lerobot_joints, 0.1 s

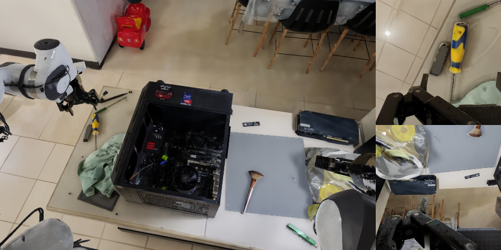R joints -6 -63 -6 -160 -2 126 -10, 348 -376 410, 49 -1 -87, 3 100 0, 87. L joints 52 17 -37 -124 18 136 151, 541 456 136, -1 3 -100, 48 -88 -3, 88. Camera 56 -62 966, 51 10 -85, 19 -98 0
{"right_j1.pos": -6.2, "right_j2.pos": -63.4, "right_j3.pos": -6.2, "right_j4.pos": -159.7, "right_j5.pos": -1.9, "right_j6.pos": 125.9, "right_j7.pos": -10.1, "right_grip.pos": 100, "left_j1.pos": 51.6, "left_j2.pos": 16.9, "left_j3.pos": -37.5, "left_j4.pos": -124.0, "left_j5.pos": 18.1, "left_j6.pos": 135.8, "left_j7.pos": 150.9, "left_grip.pos": 100}

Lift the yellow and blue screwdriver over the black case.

{"right_j1.pos": -6.2, "right_j2.pos": -63.4, "right_j3.pos": -6.2, "right_j4.pos": -159.7, "right_j5.pos": -1.9, "right_j6.pos": 125.9, "right_j7.pos": -10.1, "right_grip.pos": 100, "left_j1.pos": 53.2, "left_j2.pos": 19.0, "left_j3.pos": -39.0, "left_j4.pos": -122.9, "left_j5.pos": 18.3, "left_j6.pos": 136.0, "left_j7.pos": 155.1, "left_grip.pos": 100}
